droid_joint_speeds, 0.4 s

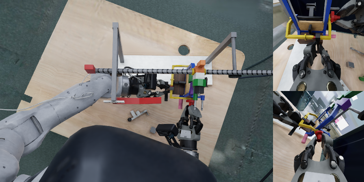R joints -107 -59 55 -101 -120 34 -1, 346 -132 164, 96 27 -5, 23 -66 71, 16. L joints 70 -73 -48 -66 89 -35 21, 384 -37 110, 33 -92 -22, -94 -33 -2, 6. Camera 193 9 1092, 15 6 -99, 37 -93 0

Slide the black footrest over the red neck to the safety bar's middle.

[0.00, 0.00, 0.00, 0.00, 0.00, 0.00, 0.00, 1.00, -0.08, -0.01, 0.01, 0.08, -0.03, -0.10, -0.02, 1.00]
